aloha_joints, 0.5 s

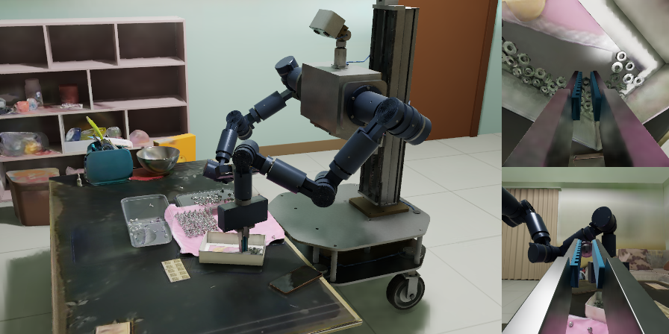R joints 148 -81 -26 49 -131 -79 26, 360 6 209, 3 88 47, 100 -4 0, 12. L joints -121 -107 117 -80 0 115 46, 463 263 25, 0 1 -100, -98 -21 0, 9. Camera 958 1674 848, -33 -88 -34, -94 35 0
[-2.108, -1.864, 2.042, -1.404, -0.006, 2.014, 0.801, 0.10, 2.582, -1.411, -0.457, 0.860, -2.290, -1.373, 0.459, 0.13]

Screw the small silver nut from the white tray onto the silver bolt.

[-2.144, -1.875, 2.031, -1.442, -0.016, 2.084, 0.802, 0.02, 2.582, -1.411, -0.457, 0.860, -2.290, -1.373, 0.459, 0.00]
